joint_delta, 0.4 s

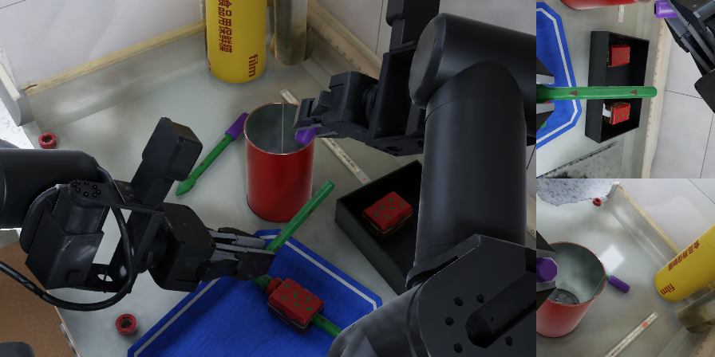R joints -76 -13 66 -68 -78 71 24, 471 103 188, -16 71 -69, 76 -36 -54, 19. L joints -10 36 -59 -138 61 18 74, 335 10 135, 82 -20 -54, -9 -97 23, 17. Camera 90 -409 829, 35 55 -76, 85 -53 0

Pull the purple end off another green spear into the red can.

R505570511493490480369481 L521490523497491519491483
